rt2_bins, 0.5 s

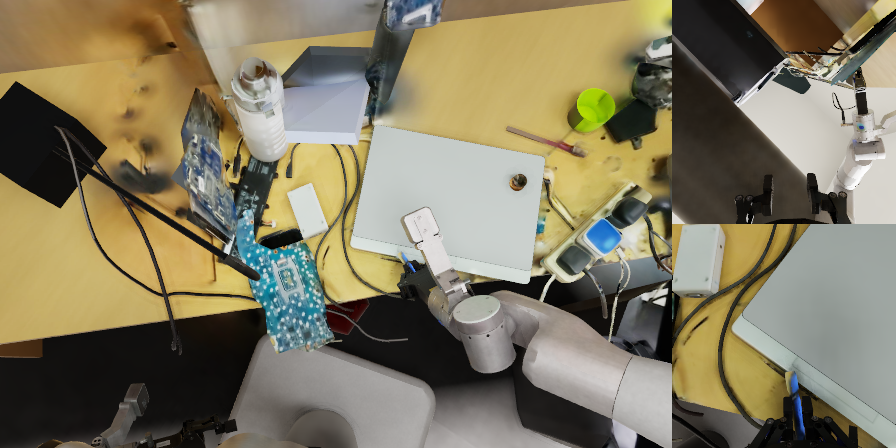R 372 -55 51, 38 36 -85, 67 -74 -2, 9. L 30 153 52, 50 -84 -19, 70 26 67, 33. Camera 189 24 1000, 23 7 -97, 30 -96 0

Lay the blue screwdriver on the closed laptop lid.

0 163 101 128 129 127 196 255 128 128 128 128 128 128 131
